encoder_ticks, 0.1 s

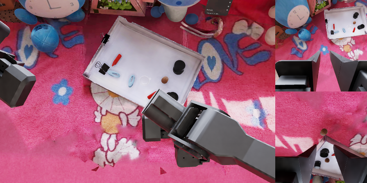R joints -6 96 63 -47 11 -129, 199 -126 63, 24 3 -97, -11 99 0, 37. L joints 34 80 84 -69 0 1, 270 220 243, 37 -22 -90, -53 -85 -1, 21. Camera 111 -28 698, 24 2 -97, 6 -100 0
1976,3142,2760,1508,2174,583,37,2436,2956,3008,1261,2046,2062,21

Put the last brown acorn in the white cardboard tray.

2019,3094,2693,1530,2180,616,37,2436,2956,3008,1261,2046,2062,22
